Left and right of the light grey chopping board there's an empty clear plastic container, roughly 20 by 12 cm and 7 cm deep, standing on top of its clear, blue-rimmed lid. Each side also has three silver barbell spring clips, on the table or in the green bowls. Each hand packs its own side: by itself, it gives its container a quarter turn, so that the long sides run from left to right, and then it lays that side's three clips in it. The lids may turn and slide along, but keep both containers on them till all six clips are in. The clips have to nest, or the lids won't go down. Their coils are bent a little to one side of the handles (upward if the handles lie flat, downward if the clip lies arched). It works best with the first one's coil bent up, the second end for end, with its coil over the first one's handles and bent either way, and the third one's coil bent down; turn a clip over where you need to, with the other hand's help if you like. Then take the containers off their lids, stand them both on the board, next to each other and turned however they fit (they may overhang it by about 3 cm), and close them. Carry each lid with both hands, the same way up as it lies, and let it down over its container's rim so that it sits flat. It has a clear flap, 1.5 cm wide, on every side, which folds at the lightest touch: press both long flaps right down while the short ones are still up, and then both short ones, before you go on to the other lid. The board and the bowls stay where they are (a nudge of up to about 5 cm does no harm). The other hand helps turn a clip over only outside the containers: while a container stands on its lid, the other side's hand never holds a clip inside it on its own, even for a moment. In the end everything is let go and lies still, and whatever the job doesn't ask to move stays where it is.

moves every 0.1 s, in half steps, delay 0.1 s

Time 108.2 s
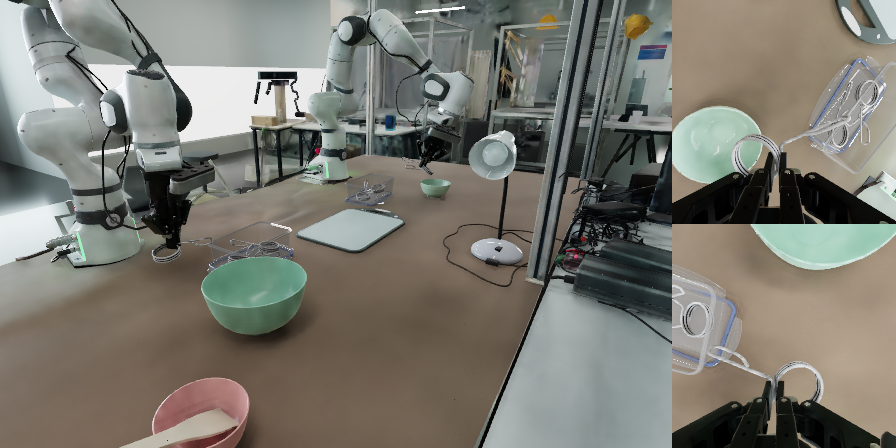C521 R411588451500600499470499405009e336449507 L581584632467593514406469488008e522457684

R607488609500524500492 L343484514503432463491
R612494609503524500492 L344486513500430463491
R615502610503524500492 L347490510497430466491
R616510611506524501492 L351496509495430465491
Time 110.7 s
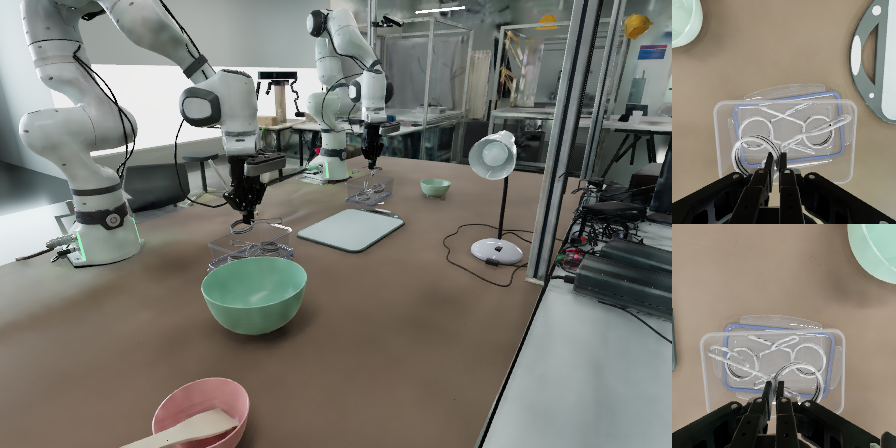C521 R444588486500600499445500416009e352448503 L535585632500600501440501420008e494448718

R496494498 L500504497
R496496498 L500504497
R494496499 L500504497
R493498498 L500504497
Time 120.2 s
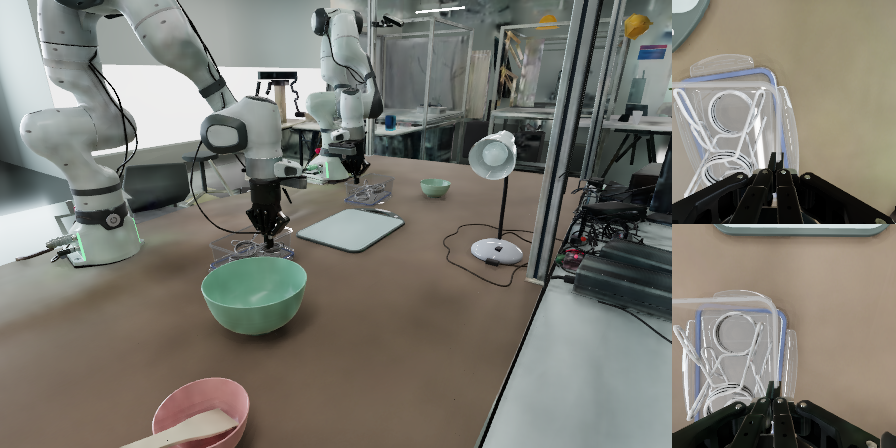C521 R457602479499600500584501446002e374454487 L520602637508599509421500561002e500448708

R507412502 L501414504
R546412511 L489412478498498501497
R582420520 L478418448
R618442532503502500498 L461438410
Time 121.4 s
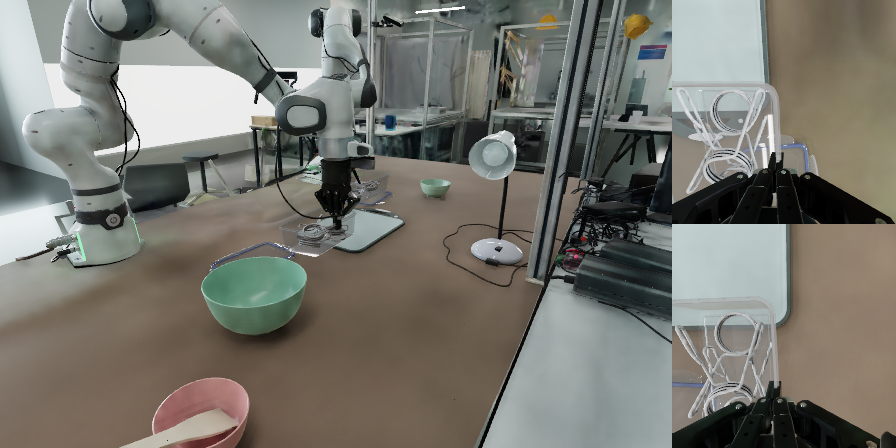C521 R504592487502600499582498443002e397468483 L509589601509599508419503559002e498450690

R639486600 L409498373504496505497
R622484615 L411500384504496505497
R613484622 L417500395504496505497
R590494602 L439514424504498505497
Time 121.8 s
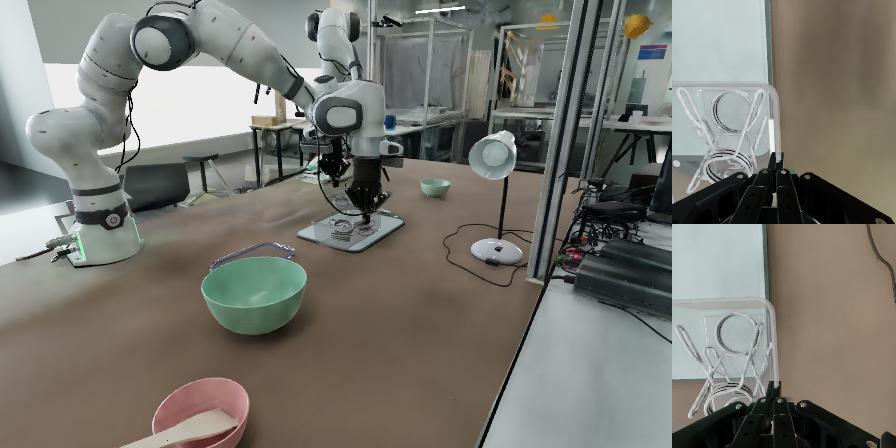C521 R524594504501600499582498443002e411484489 L496591581510599508419503558002e496456675

R575504581 L459526448504498505497
R552516543 L475532474504498505497
R533522514 L487532487504496505497
R518518500 L488524492
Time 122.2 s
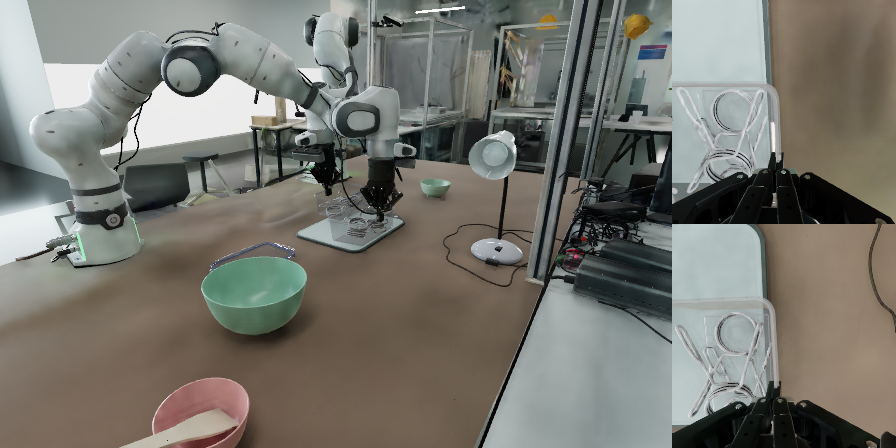C521 R532599514501600498582498443002e418494494 L493597576509599510419502558002e495460667

R509508495 L488516492
R504500499 L489508491
R503508500 L489504491
R503506500 L489500491
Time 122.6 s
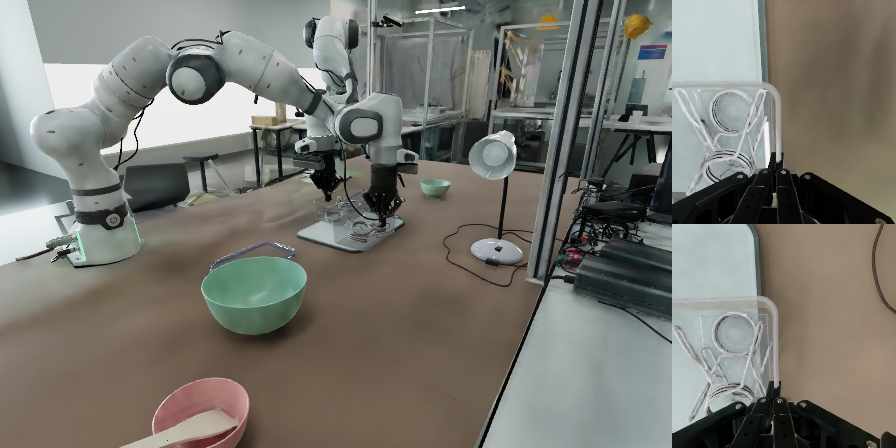C521 R533602514501600498582499442002e420498495 L492601576509599511418501558002e495462664

R503506500 L489500491
R503506500 L489498491
R503506500 L489498491
R503506500 L489498491
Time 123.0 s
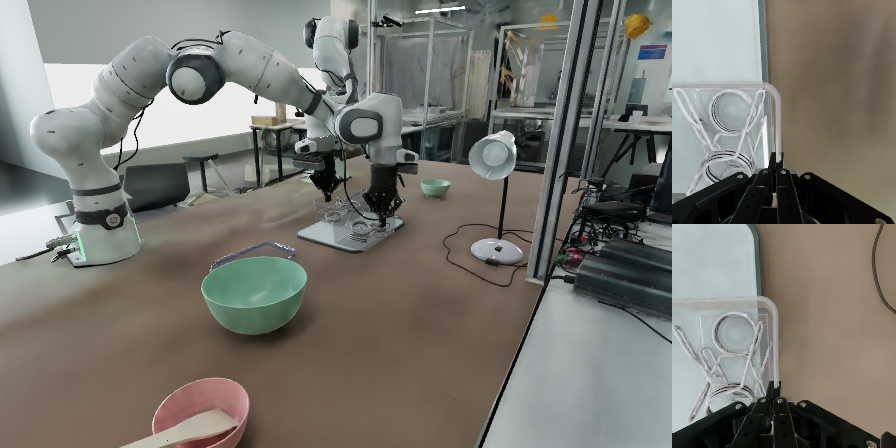C521 R533602514501600498582499442002e420498495 L492601576509599510418501558002e495463664

R503506500 L491498492
R503506500 L493498495
R503506500 L495498497
R503506500 L497498500
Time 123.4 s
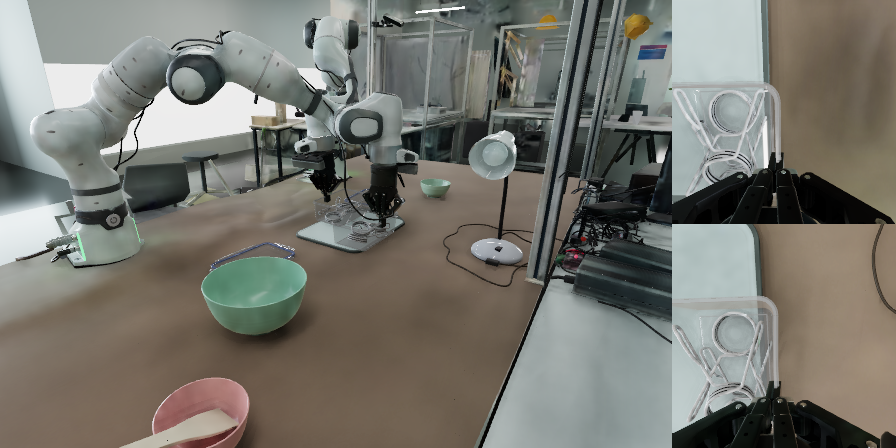C521 R533602514501600498582499442002e420498495 L491601575507599510417501556002e495463663

R503506500
R503506500
R503506500
R503506500
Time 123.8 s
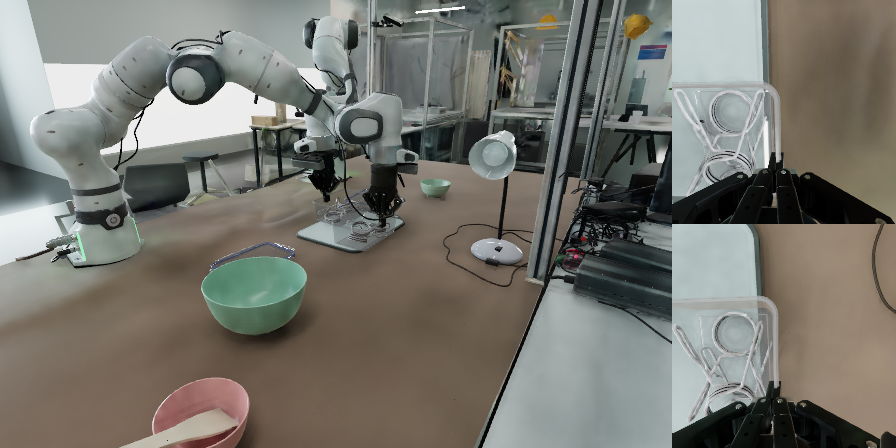C521 R533602514501600498582499442002e420498495 L491601574507599510417500556002e495463663

R504506499504498502526 L500500503500502500525
R504506499504498502526 L498500504500502500525
R507506499504498502525 L498500504500502500525
R507500502504498502511 L499500506500500500513
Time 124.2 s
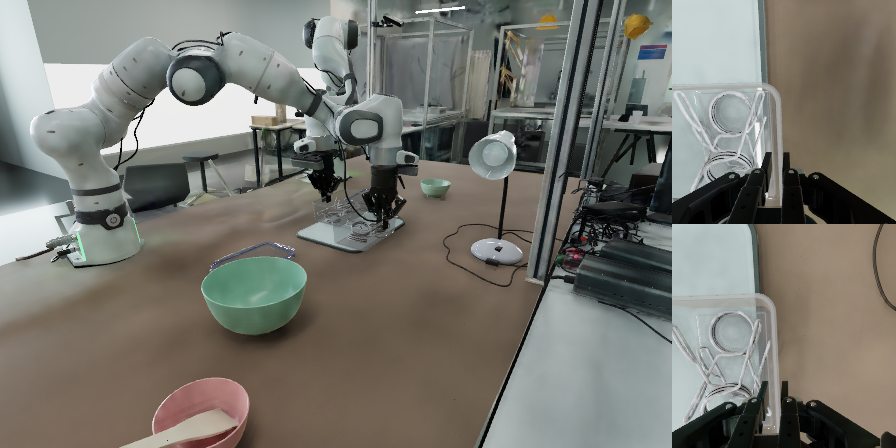C521 R533604513500600498581499442028e420499495 L491601574507599509418500558027e495463663

R507472505 L502500506
R505448506 L504500507
R501412507 L504500507
R496386508 L504500507
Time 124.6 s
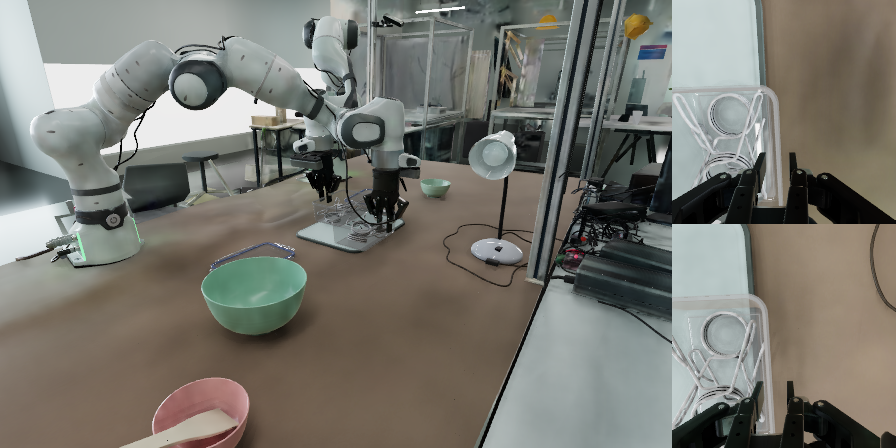C521 R535603512501600498581498441028e420499495 L490601574507599509419500558027e494463663

R473376502504496502500 L504500507
R451378497505496503500 L504500507
R401406478507496505509 L504500507
R353434461509498505509 L504500507
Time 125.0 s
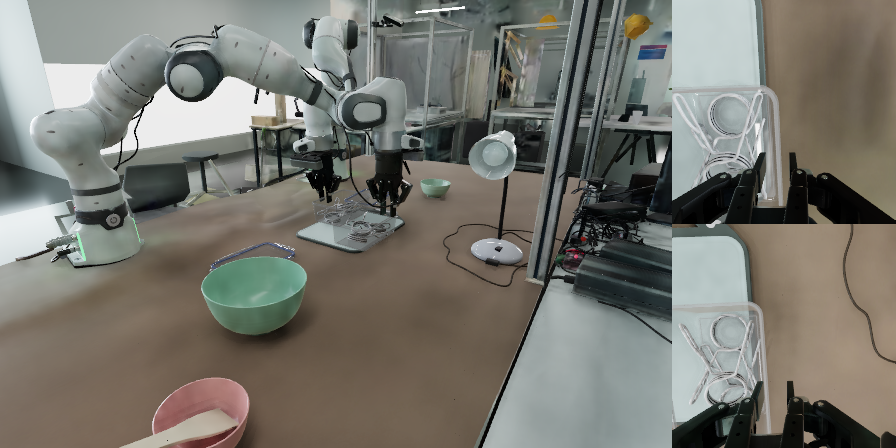C521 R536591511503600497581496441028e418494494 L490601574507599509419500558027e494463663

R317458447511498504515 L504500507
R294470438511500504507 L504500507
R279474435510500502513 L502480506
R276474437508500501507 L503460503
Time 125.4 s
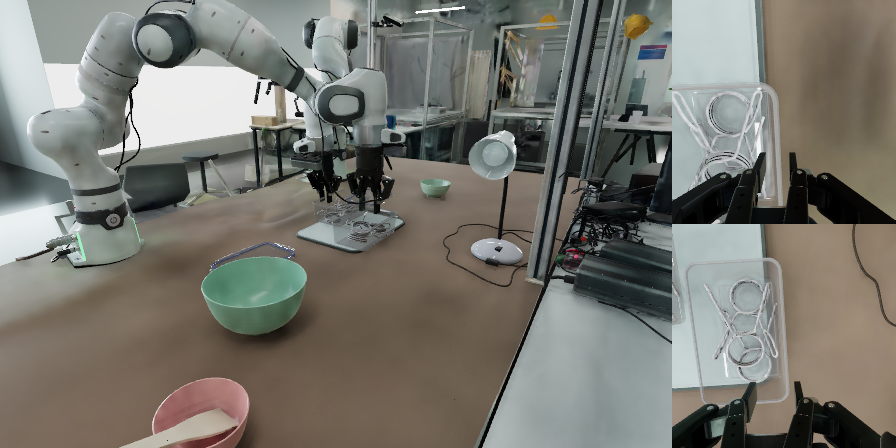C521 R520587502503600499580498440044e407477489 L491601575507599510418500558027e495463664

R278472440508500501512 L501424502
R279474442507500499506 L500394503
R285474440507500499512 L486388486502500499514
R290476439507500496507 L472396466502500499514
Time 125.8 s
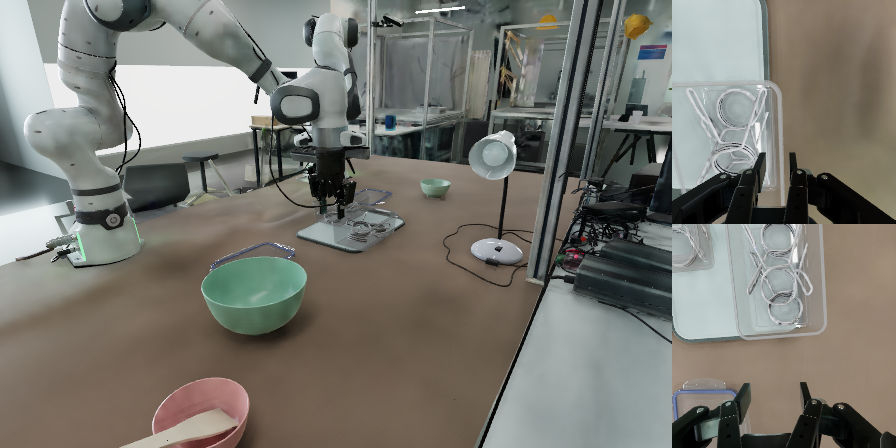C521 R491586490502600502579500438057e386460488 L491592574507599509418501557028e495460667

R292476439506502495513 L463430453503502500523
R296478436506502495507 L458462447503500500511
R297478435503502495512 L450488425501500502523
R300478432503502495507 L442502400498502504514
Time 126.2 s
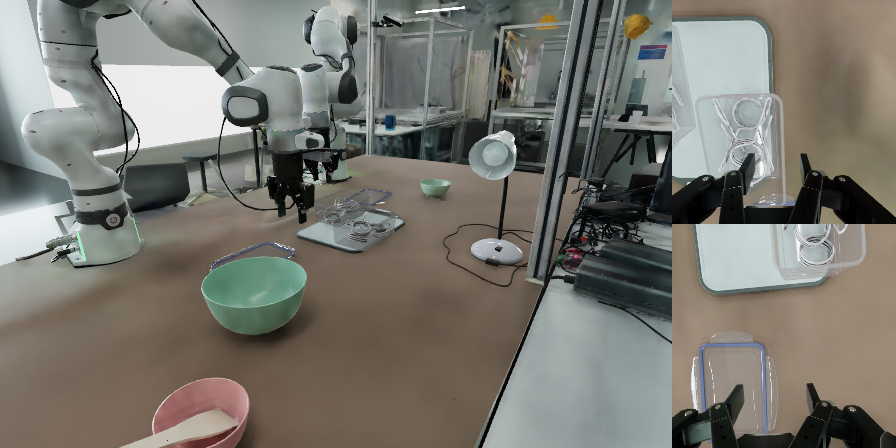C521 R466586480503600506578502438070e368452491 L487582569507599508418501558051e494460668

R303480433502504493513 L433510363495502507522
R306480436504504492507 L427512337492504509510
R319496443504504492511 L427514319489506512514
R334512451504502492500 L428514310486506514505
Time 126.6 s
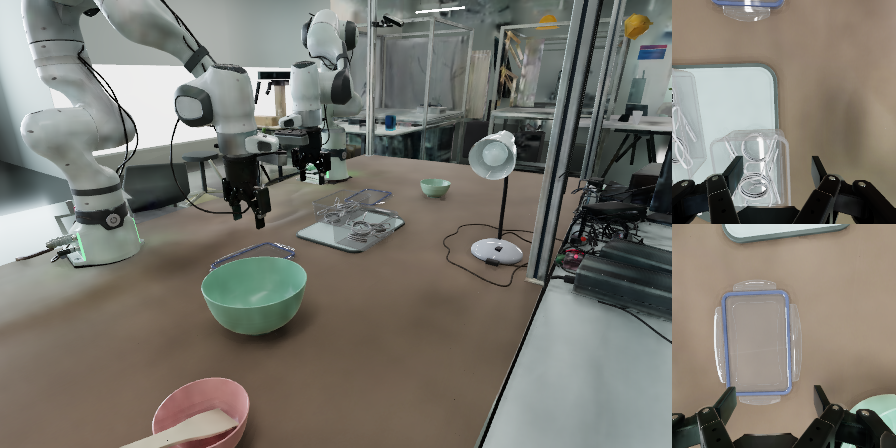C521 R442585469503600507577502436083e352448496 L478581550503600501419501559074e493467659

R378550472504502492505 L430514311486508517509
R417582488502502493500 L432512309484510518505
R450598503503500495500 L437522318484512516508
R470606507 L440532326484512516500
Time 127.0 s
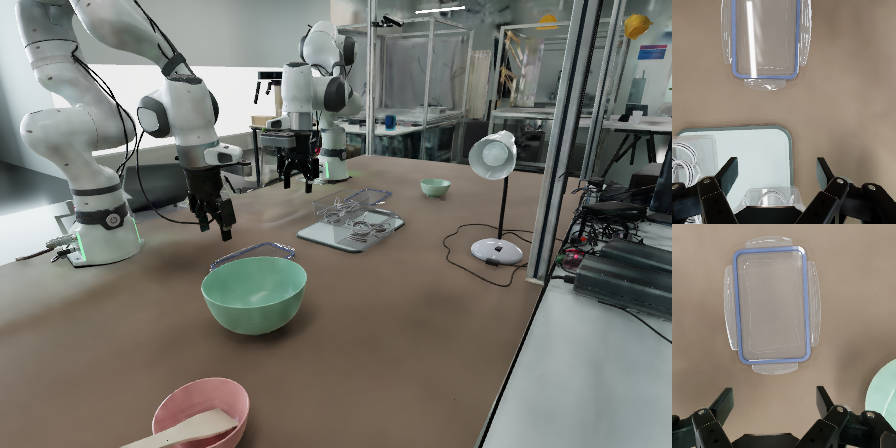C521 R428594463506600506576499435088e348448497 L469582525495599491421501561083e491481645

R482592510 L455570368489508512500
R488576510 L467604405494506508500
R489548509 L479620444497504505500
R494520505 L488620463
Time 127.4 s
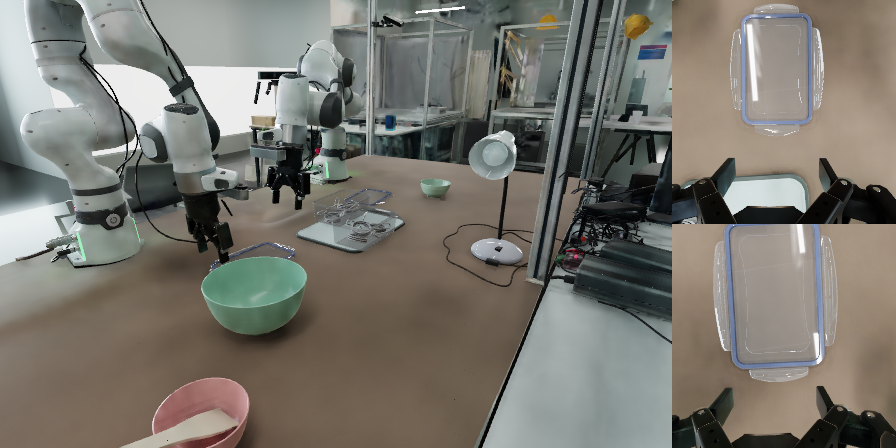C521 R426607464505600507576500435088e359449491 L464594511490599488423500563087e490498636

R495502504 L491594474
R495492504 L495568478
R493490504 L493536480
R491490505 L495514481
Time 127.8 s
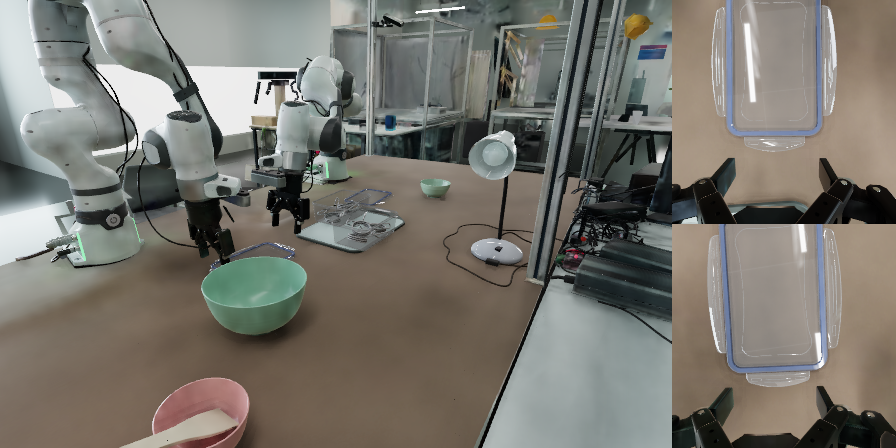C521 R427608464505600508576501435088e362450489 L463607510490599487423500563087e490506633

R491490505 L495502481
R491490505 L496500483
R491490505 L496502485
R488492505 L496504485
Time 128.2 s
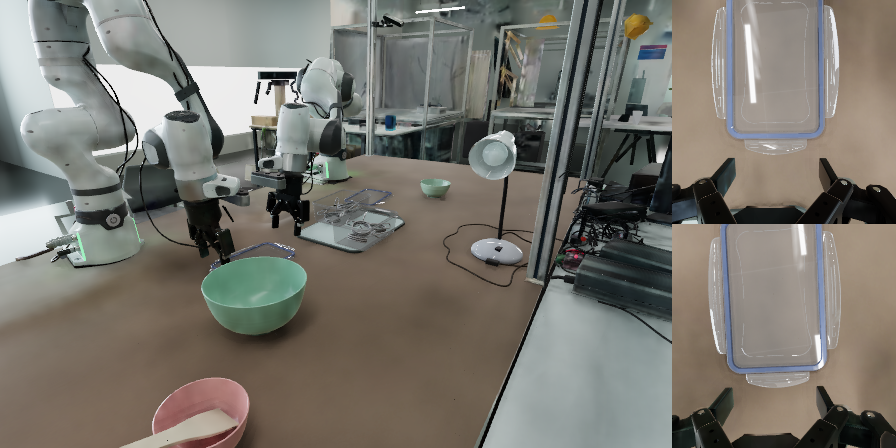C521 R427608464507599508576500436088e362450490 L463606509489599487423500564087e489507632

R488494505 L495506488
R491496505 L498506491
R494498502 L499506496
hold
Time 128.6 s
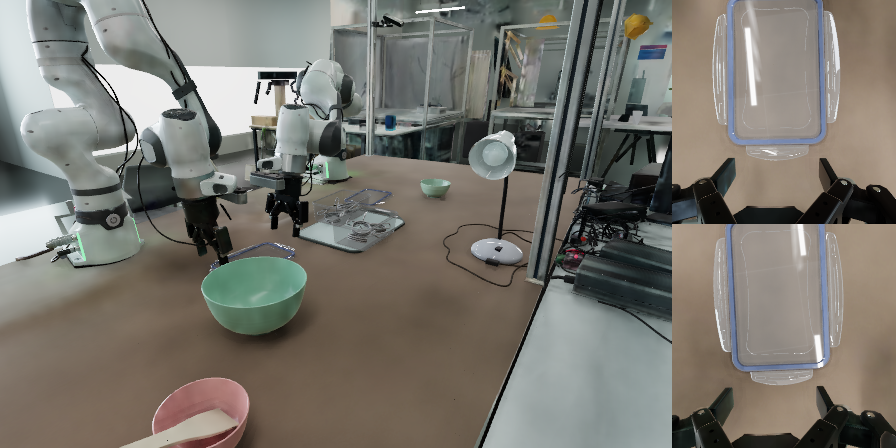C521 R426607465507599508577500436088e360449491 L462607508489598486423501564087e489509632

hold
L503496503
R504502499 L502496506
R504502499 L501496504
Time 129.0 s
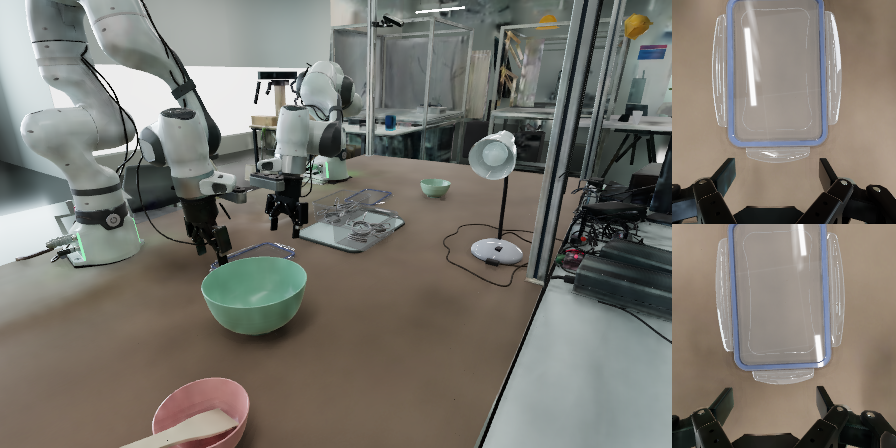C521 R425607465507599508577500436088e359449491 L462607507489598486423500564087e489510632

R504502499 L501498504
R504502499 L501498504
R504502499 L503498503
R504502499 L503498503
R506512498 L504508505
R509524495500498500500 L505516503
R512534493 L505528503502498499500
R515544490500496500500 L505536503
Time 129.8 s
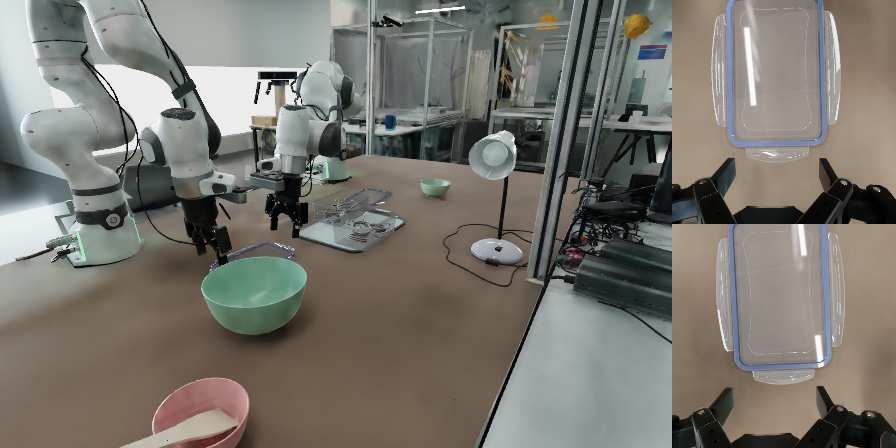C521 R425607465507599509577501436088e361450490 L462608508489598486424500564087e489511631

R515548490 L506540501
R514550491 L506540498
R512546493 L505534493
R510542494 L504530489
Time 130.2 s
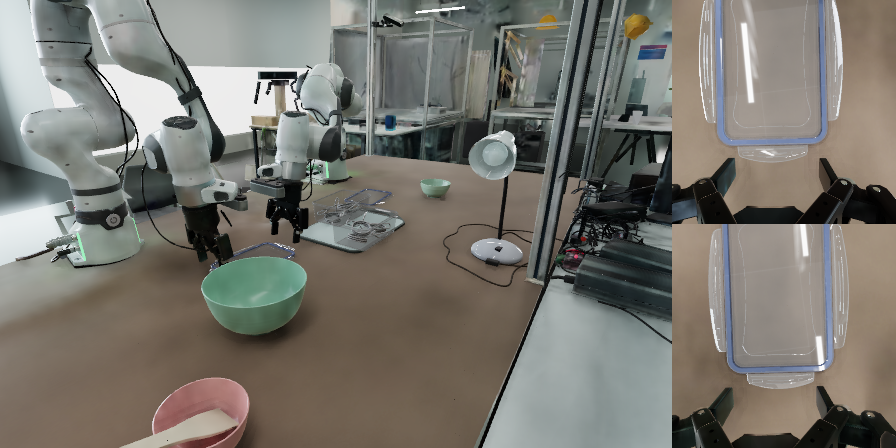C521 R426612464506599510577501437088e366451487 L462613510489599489424499564087e489512631

R510538497 L504528486
R510536499 L504526483494496499500
R509528498 L503522482494496499500
R509522498 L503516482494496499500
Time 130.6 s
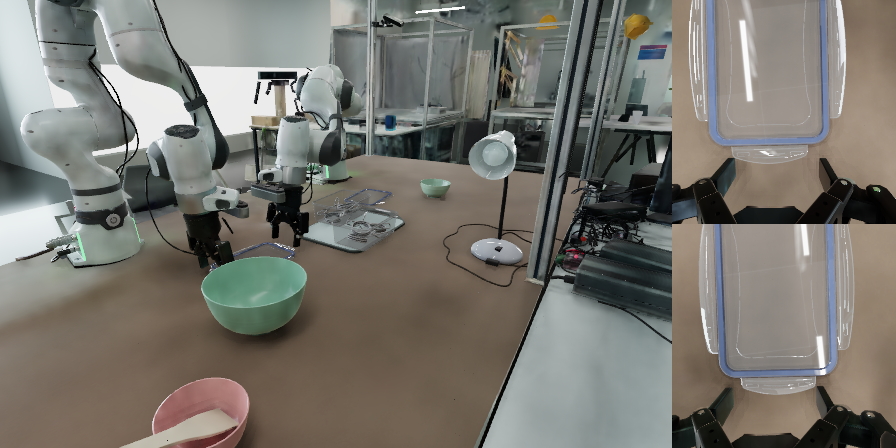C521 R426616464506599510577502437088e371453485 L463616510489599489424498564087e489514631

R507516496 L505510481494496499500
R508512494 L503508482494496499500
R506510495 L503508482494496499500
R506510495 L503508485494496499500
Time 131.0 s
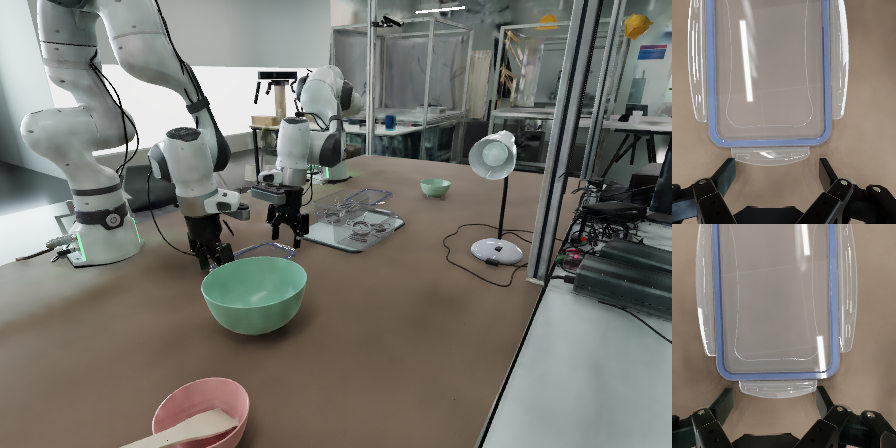C521 R427617464506599509578501437088e373453485 L463616510489599489423499564087e489515631

R505510496 L504508486
R502508496 L502506490
R502506496 L503504495
R500502497
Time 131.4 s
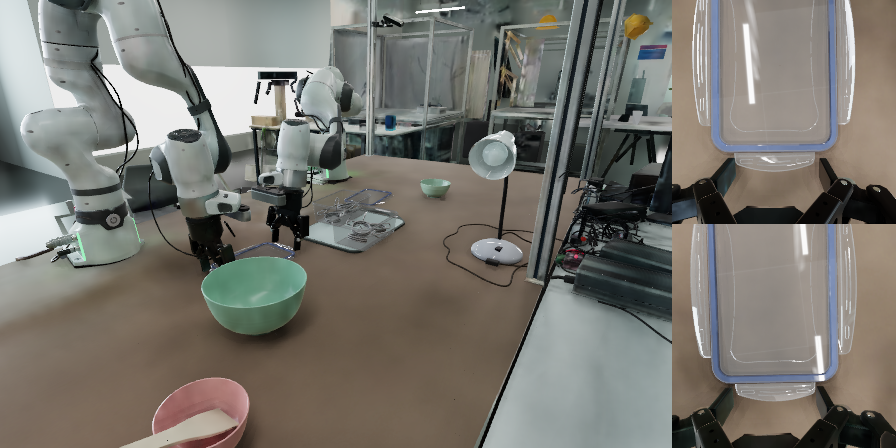C521 R427618464506599509578500437088e374454484 L463617508489598487423500563087e489516630

hold
hold
hold
hold
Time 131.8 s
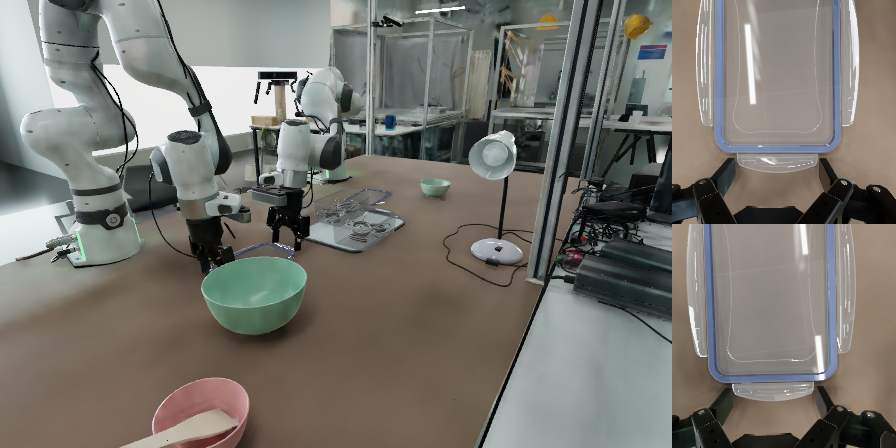C521 R427618463506599509578500437088e374454483 L463617508489598486422500563087e489516630

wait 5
R498492501 L500498503
R498490501 L500496503
R498490501 L500496503
R498490501 L500496503
R498490501500500500478 L500496503500502500479
R498492501498500501478 L500496503500502500479
R497492503498500501480 L500496503500502500479
R495496504498500501487 L500498503500500500486
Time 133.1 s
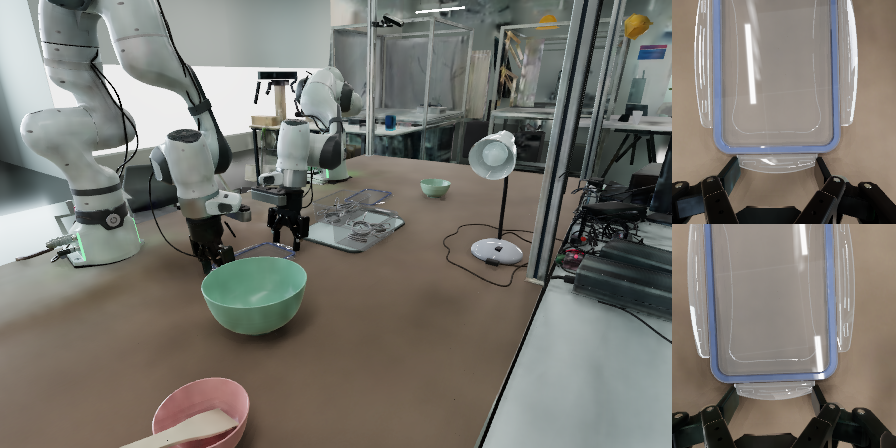C521 R428617463507599508578500437079e374454484 L463617507489598486422501563079e489516630

R495494504498500501468 L498496504500500500468
R495490504498500501468 L498492504500500500468
R495482504500500500460 L498482504500500500460
R495474504501500502460 L498476504501500502460
